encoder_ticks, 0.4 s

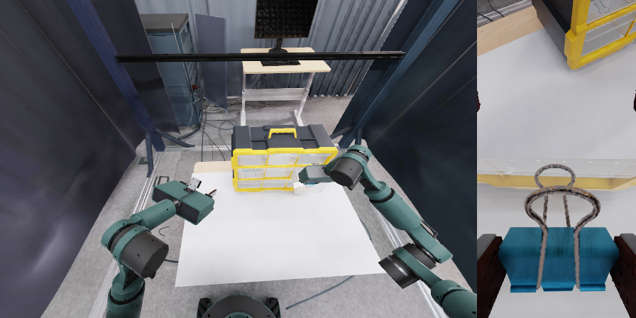R joints 153 -81 46 92 27 -105 -137, 608 -299 175, 29 2 -96, 6 -100 -1, 40. L joints -90 -117 156 -133 46 91 0, 529 112 266, 68 -35 -64, -46 -89 0, 62. Base. Camera 261 -2 754, 63 0 -78, 0 -100 0
3783,1123,2576,3092,2359,849,489,40,1027,716,3827,531,2573,3089,2049,62,0,0,2048

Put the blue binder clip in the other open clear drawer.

3775,1123,2572,3079,2355,863,486,55,1027,716,3827,531,2573,3089,2049,62,0,0,2048
